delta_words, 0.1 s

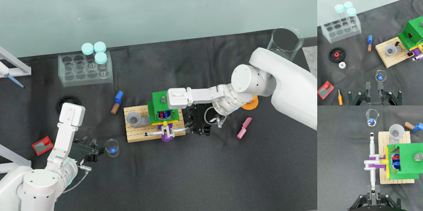R 82 957 406, -49 87 -6, -14 -2 99, 7. L -172 910 344, 19 71 68, 96 0 -28, 15. Camera 1083, 0 90 44, 100 0 0

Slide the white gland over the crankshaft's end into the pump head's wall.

R left 2 down 3 away 6 tipaway 0 close 7 L right 0 close 1
